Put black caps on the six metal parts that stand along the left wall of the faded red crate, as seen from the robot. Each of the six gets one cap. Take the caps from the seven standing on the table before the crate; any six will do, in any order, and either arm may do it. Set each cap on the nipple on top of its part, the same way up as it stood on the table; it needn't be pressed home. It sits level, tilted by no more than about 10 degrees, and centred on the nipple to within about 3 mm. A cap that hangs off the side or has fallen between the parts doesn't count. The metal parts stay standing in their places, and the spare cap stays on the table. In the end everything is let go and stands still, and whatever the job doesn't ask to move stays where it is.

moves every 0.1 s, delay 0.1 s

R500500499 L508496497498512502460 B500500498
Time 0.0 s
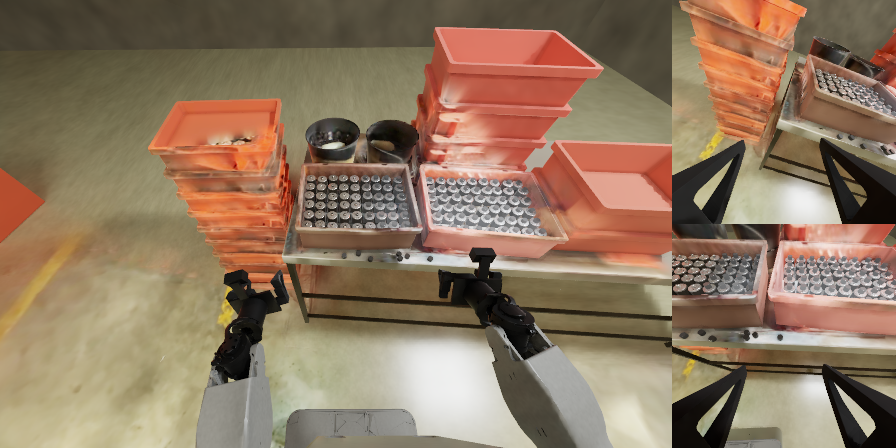C553 R578652325502559580600499498089e602641178 L453655323499537593595471512089e476641166 E500553

R499499498 L515491493497524503460
R499499496 L515488491496529506460e413502496
R500499493e519491496 L512487490496529508472e406498502
R501499490e524488493 L518488489495534509488e398494510
R501498488 L522487487494539510500e388489519
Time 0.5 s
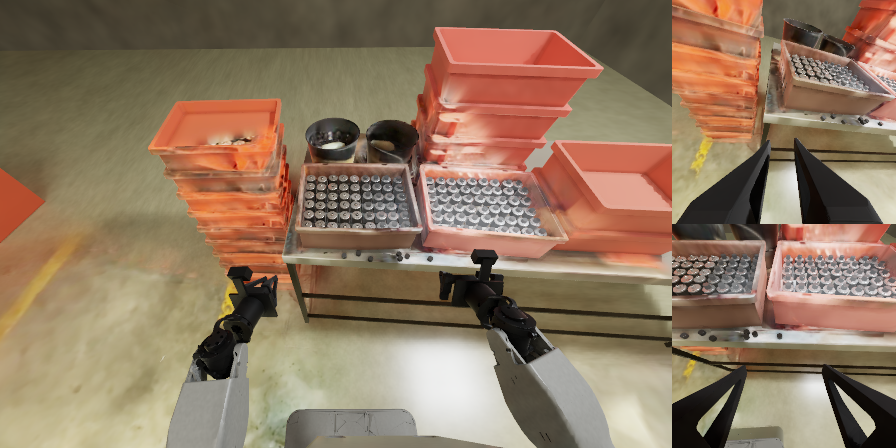C553 R578651323503559580600500497089e604640176 L458653321523542588596475486026e457642166 E500553

R501497485 L522486486493541512500e380484529
R500498483 L522484486493544514500e373477540
R501499480e521483484 L523484484492546517500e367469551
R502498480e525481484 L523485482491549519500e363460562
R502497478 L522485480491551521500e359450574
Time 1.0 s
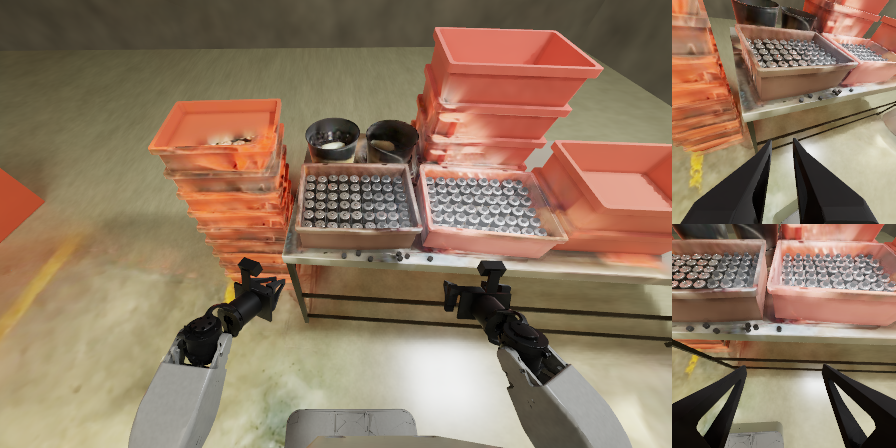C553 R579650315502559581600499497089e611634170 L465651318547549574588482456025e430640171 E500553

R501497477 L521486479491554524500e358440586
R501497476 L519487477491556526500e359430598
R502498475e517477479 L516488475490558529500e362420609
R502498475e520475479 L512490474491560532500e369412618
R502498475 L508491473491562536500e378406625
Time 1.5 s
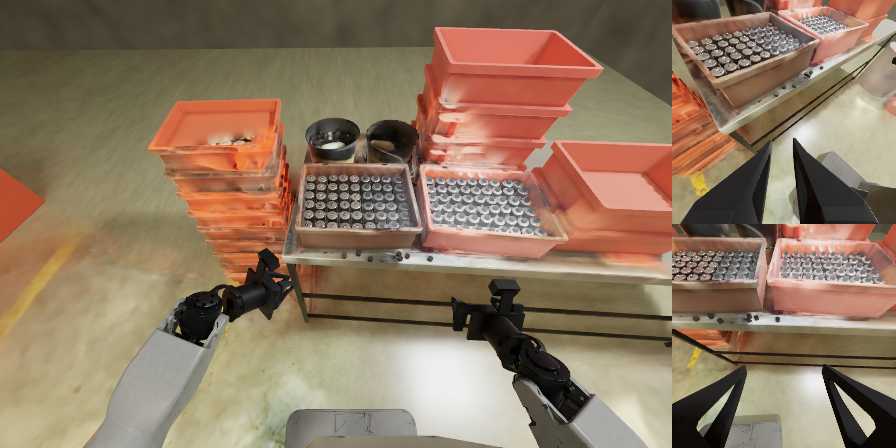C553 R580648304502559581600499498089e617625159 L474646316563557553569490429025e406633186 E500553

R502497476 L501493472492563539500e390403629
R501498476 L493495473494563541500e404403629
R501498477 L486497473495563544500e419406626
R501498478 L480498473496564546500e433411623
R500498479 L475500473498565548500e445415620
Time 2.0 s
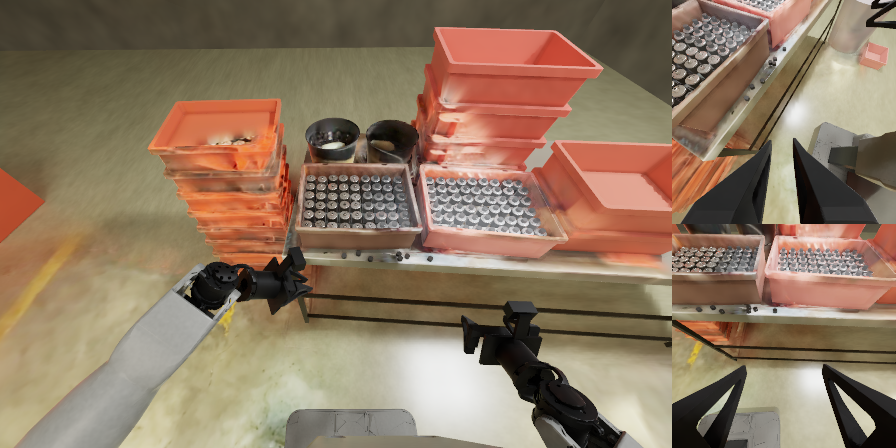C553 R582647293503559580600499497089e622615149 L484644311568568527538498408025e389623207 E500553

R500498481 L471501473500567550500e455420617
R500498484 L466503474502568552500e464424613
R500498486 L462504475504570553500e471427610
R500498489 L457505475507573554500e476429605
R499499491 L454507476511576555500e481432600
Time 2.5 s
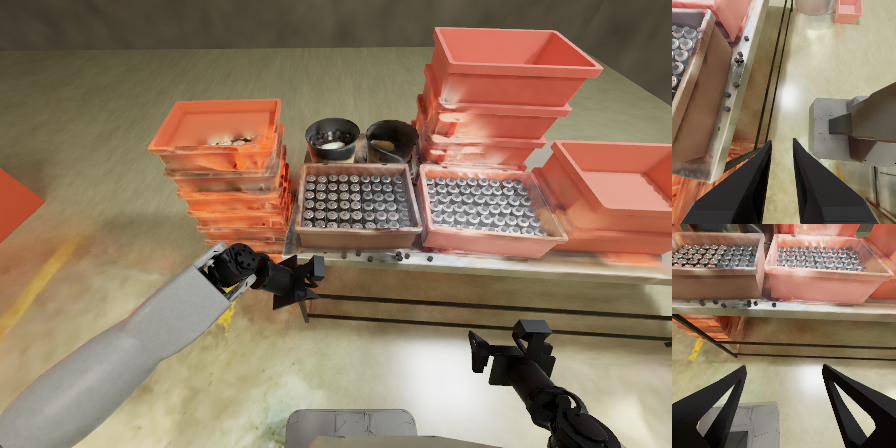C553 R583646285503560580600499497089e622607141 L489644307561579507505504400025e382615224 E500553

R499499494e493495491 L450508476514578556500e483434593
R499499496e491498492 L447510477518580556500e486436586
R499499498 L444511479521581555500e487438577
L442511480525582554500e487441568
L441512481528583552500e486443556
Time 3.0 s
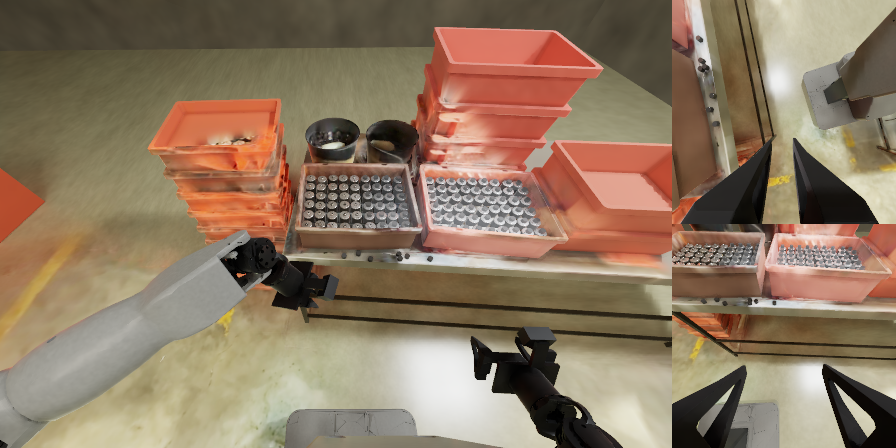C553 R583646283503559580600499498089e620604138 L488646302545589494469510406025e379607238 E500553

R499499501 L440513483531583549500e485446545
Re492503497 L441512484533582546500e482449532
Re490504496 L443512487535580541500e480453518
L447511489535575535500e476457503
L454507490532567527500e474461489
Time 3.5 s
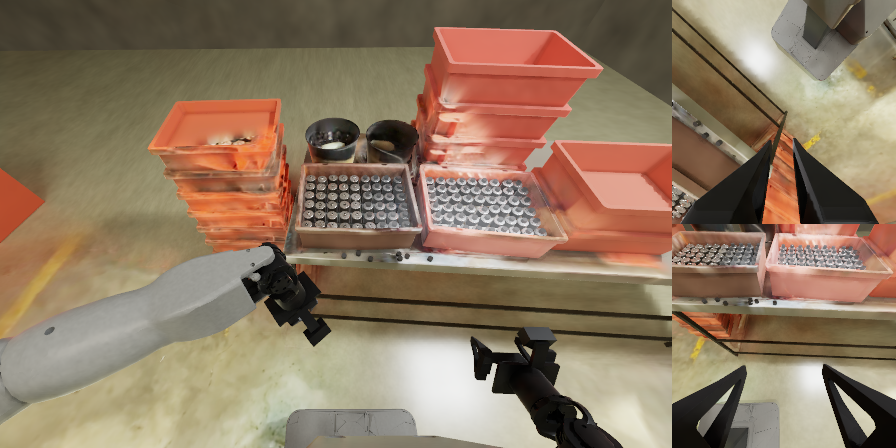C553 R583646282502560580600499498089e619605137 L480652297513599501417511445025e376597246 E500553

L465504491526554517500e473466477
L477503491520541508500e475471470
Re491503497 L486502492509519504500
Re491503497 L492499495501504502500
L502497499
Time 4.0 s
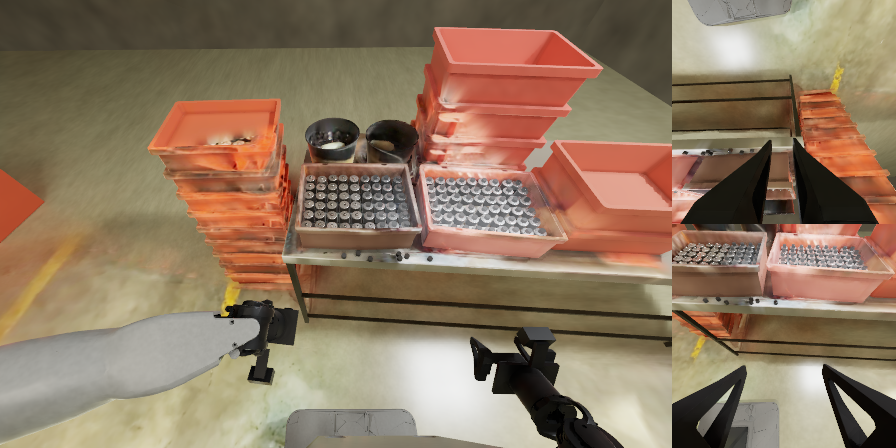C553 R583646282502560580600499499089e618605136 L467655292502596529400499510025e367585238 E500553

L503497501
L502498500
L502498500
L501498500
hold
B502495501
B504491502
B506486503
B508483503
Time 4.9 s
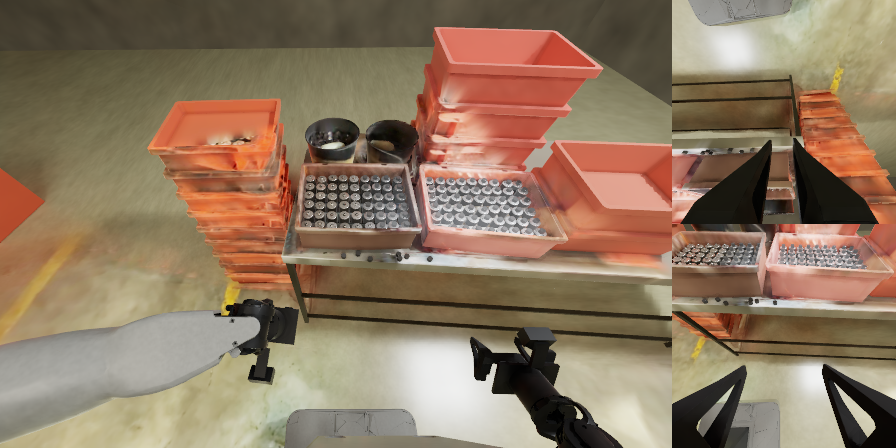C553 R583646282502560580600499498089e616606136 L468655293502596529400499510025e367585238 E500553

B508482503
B508482504
B508482504
B509482504
B509481503
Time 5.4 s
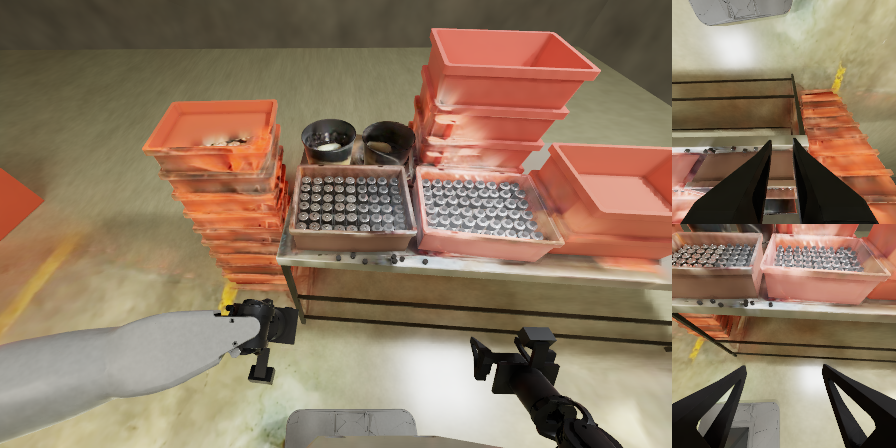C553 R588648285503560580600499497089e619608138 L473656297503596529401499511025e371587244 E500553

B509481503
B509481504
B508482504
B508482504
B508482503
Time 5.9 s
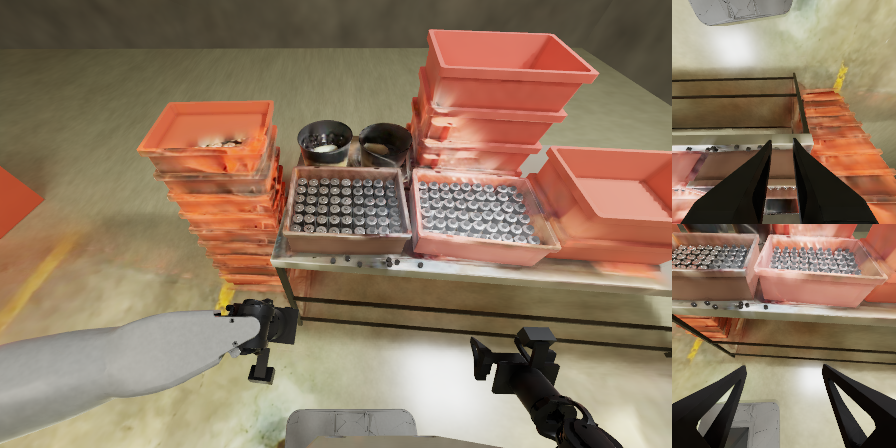C553 R586644284502560580600499498089e618605138 L471653295502596529401499510025e369584241 E500553

B509482503
B509481504
B509481504
B509481504
B508482503
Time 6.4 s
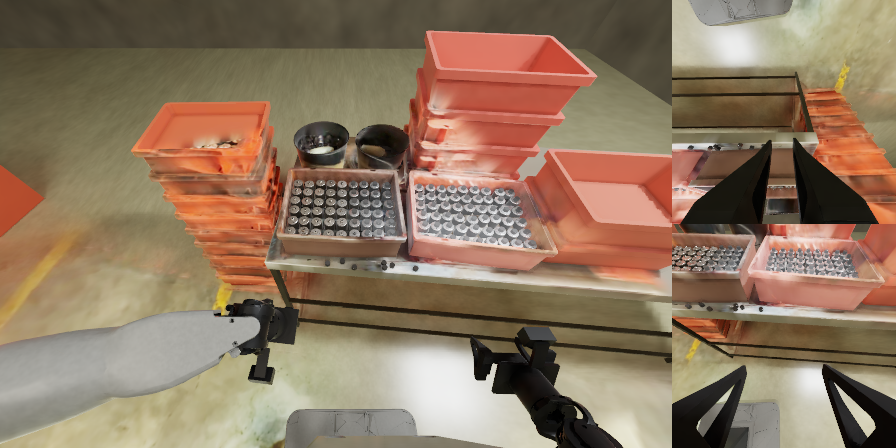C552 R583639286502560580600499498089e615600139 L468648297503596529401499510025e366579243 E500553

B508482503
B508482503
B508482504
B509481504
B509481504
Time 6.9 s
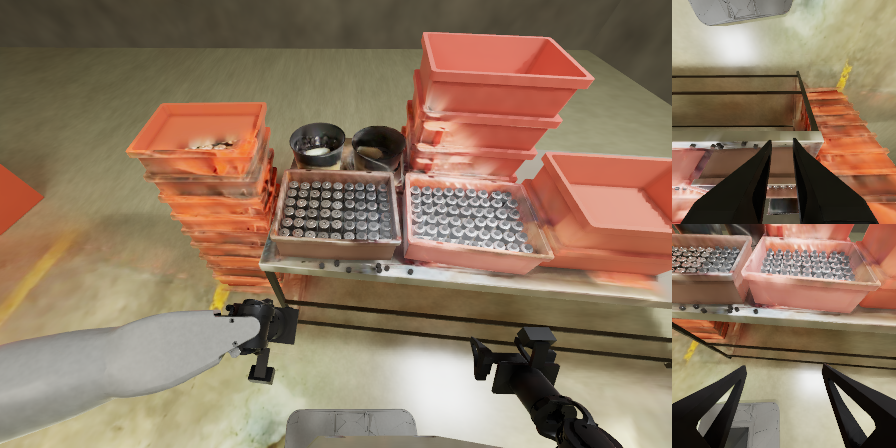C554 R583646282503560580600499497089e614606135 L468655293503596529401499511025e366586240 E500553

B509481504
B509481503
B509482503
B508482503
B508482504
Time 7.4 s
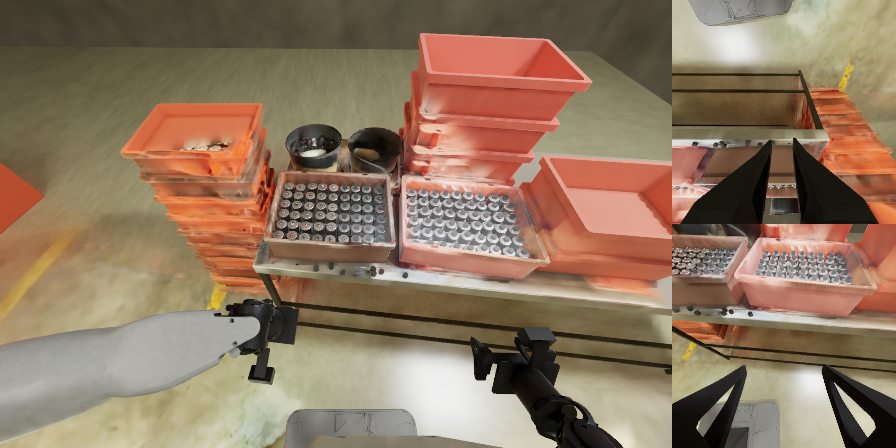C553 R585644285502560580600499499089e619605138 L470653294502596529400499510025e369584240 E500553

B508482504
B508481504
B509481504
B509481503
B509481503
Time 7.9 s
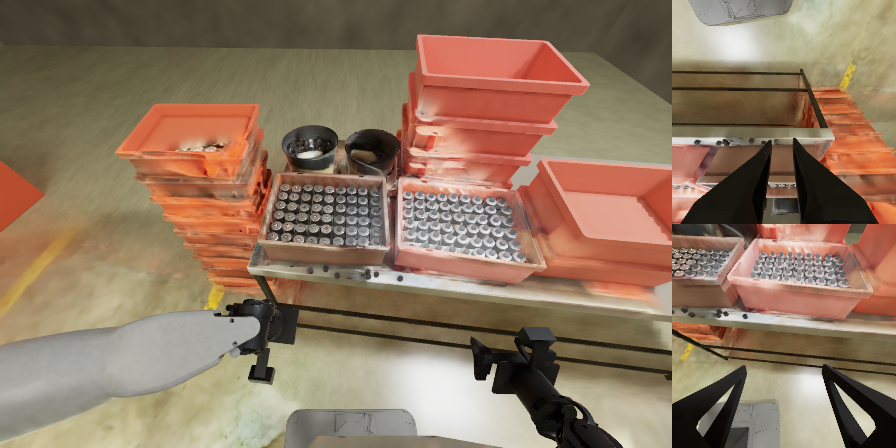C553 R581644284502560580600499498089e614604137 L465653294502596529400499510025e364584239 E500553

B509482503
B508482504
B508482504
B508482504
B508481504
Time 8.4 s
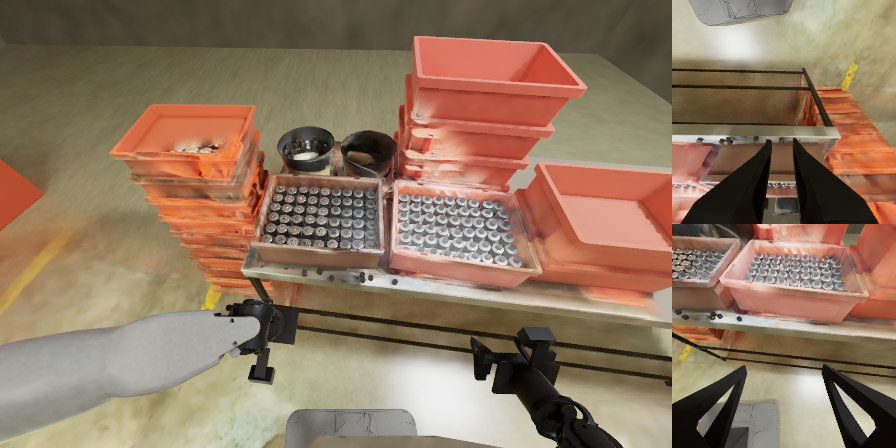C552 R583645288502560580600499498089e615605141 L467654299503596529401499510025e366585245 E500553

B509481503
B509481503
B509482503
B509482504
B508482504
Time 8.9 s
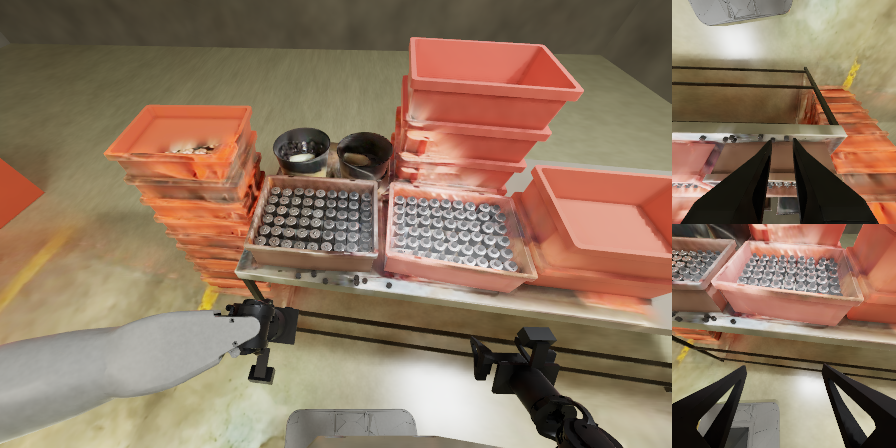C553 R584645283502560580600499498089e616605136 L468654294503596529401499511025e367585240 E500553

B508482504
B508481504
B508481503
B509481503
B509481503
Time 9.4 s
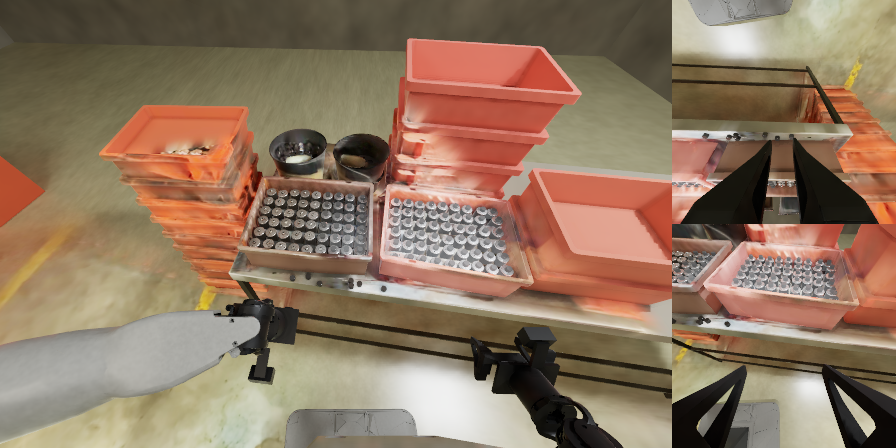C553 R585648284502560580600499498089e618608138 L470657295502596529401499510025e369588240 E500553

B509482504
B509482504
B508482504
B508482504
B508481503
